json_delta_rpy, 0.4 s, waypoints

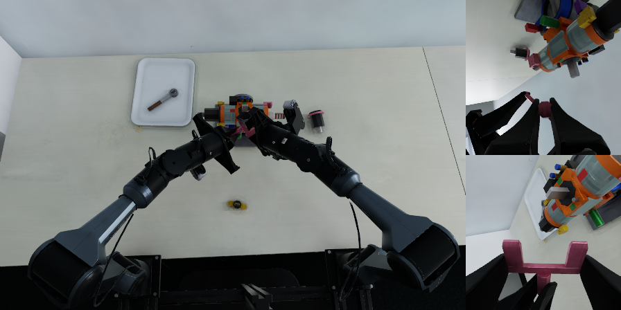R 338 -16 246, 58 57 -58, -40 -42 -82, 69. L 321 22 236, 54 -62 -57, 82 55 19, 14. Camera -5 42 993, 34 -2 -94, -3 -100 1

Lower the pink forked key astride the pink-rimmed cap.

{"right": {"position": {"x": -0.2, "y": -1.0, "z": -0.4}, "rotation": {"roll": -0.4, "pitch": 0.5, "yaw": -0.2}, "grip": 0.85}, "left": {"position": {"x": -0.4, "y": 0.1, "z": -1.4}, "grip": 0.00}}
